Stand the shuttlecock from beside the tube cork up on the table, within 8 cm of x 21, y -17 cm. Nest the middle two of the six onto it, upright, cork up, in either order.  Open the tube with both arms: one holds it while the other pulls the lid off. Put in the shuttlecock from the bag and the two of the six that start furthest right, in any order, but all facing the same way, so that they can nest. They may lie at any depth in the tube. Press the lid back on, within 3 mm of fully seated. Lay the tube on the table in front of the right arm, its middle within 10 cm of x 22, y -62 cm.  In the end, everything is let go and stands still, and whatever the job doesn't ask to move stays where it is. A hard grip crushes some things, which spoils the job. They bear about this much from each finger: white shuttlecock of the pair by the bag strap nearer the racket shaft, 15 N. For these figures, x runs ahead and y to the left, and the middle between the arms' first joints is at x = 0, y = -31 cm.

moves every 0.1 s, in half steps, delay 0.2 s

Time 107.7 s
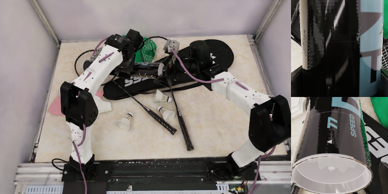C561 R505684383410531531535507594086 L467699395470588537520468593063

R579462467499506504500 L535508493504516501490
R564472472499506504500 L539508492504518501490
R561476479497510505500 L557506488508528500490
R562476483497514505500 L569502486510534500490
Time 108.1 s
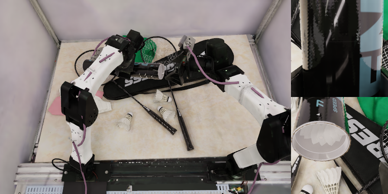C561 R518676382412527539541504591086 L468700394469587538522468592063

R569470488497518507500 L576500484514538499490
R574462491498522509500 L584494482516542499490
R572460491498522509500 L586494480516542499490
R570464492498522509500 L588494480516544499490
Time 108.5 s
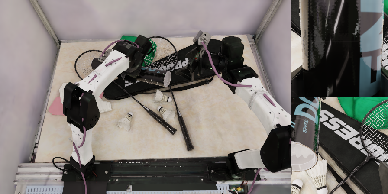C561 R529669384416523550551501586086 L478702391475586544536466587063

R571468496496522509500 L587496478514542499490
R571464497498522509500 L587496478514542499490
R571460497500522510500 L585496476514542499490
R569454498502522510500 L585496476514544499490
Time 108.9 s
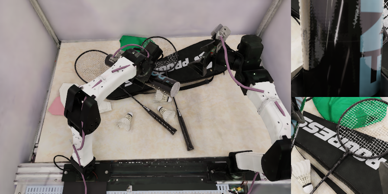C561 R542662386424518562563500577086 L490702388483584552551462577063

R567444498504520509500 L585496474514544497490
R567438500506520509500 L586494474516544497490
R542452495504512507500 L566492482513532495490
R540456494504512507500 L568492482511534496490
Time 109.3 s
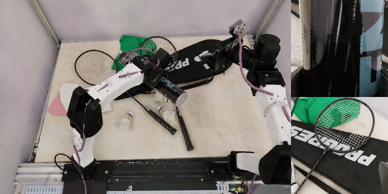C561 R555655388433514573574500567086 L501704384492581558565460565063

R544456495504514509500 L574490481513536495490
R559446500506518509500 L585494474513540495490
R572436501508524509500 L599500465513546495490
R570430502510522508500 L604506462512548498490
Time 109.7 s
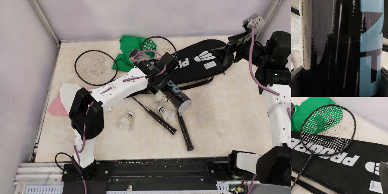C561 R564650390441511580580501559086 L509703381500578562573458554063

R557438500510520508500 L595512468510546498490
R552450504508518509500 L600520469510548498490
R546458505506516509500 L608526467508550498490
R538464506506514507500 L602526469508548498490
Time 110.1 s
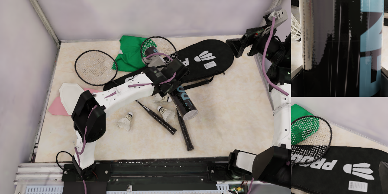C561 R575641391451505587587501549086 L520702376512575566582455537063

R526474505503508505500 L609524463508550498490
R511488506 L615512464509552496490
R503498505 L610502471511548492490
R501500504 L616500468511550492490
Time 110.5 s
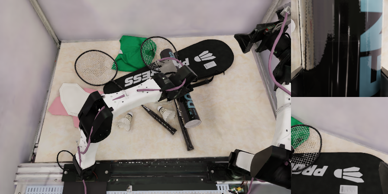C561 R580637391456502590590501544086 L530707371520574564589458520063

L617502463511552492490
L610502467509548492490
L615504462511552492490
L618504457511554492490
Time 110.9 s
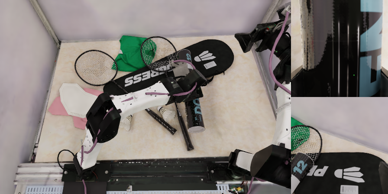C561 R580637391456502590590502544086 L542708368532572562591459502063

L609502463509550492490
L614502458509552492490
L615504454509554492490
L604502458509550492490
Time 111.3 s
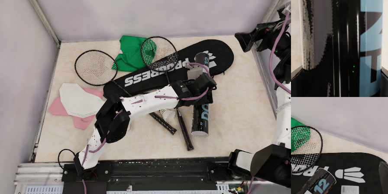C561 R580637391456502590590503544086 L554710364542571557590460484063

L604510452507552494490
L606516449507554494490
L587512457505544495490
L575528458501538496490
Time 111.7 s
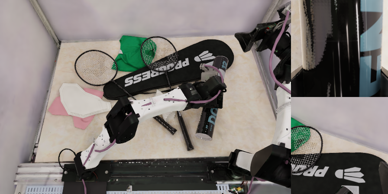C561 R580637391456502590590503544086 L566711360552569551586461466063

L563540460497532496490
L555552472492524493490
L548566476491518494490
L536570478491514496490
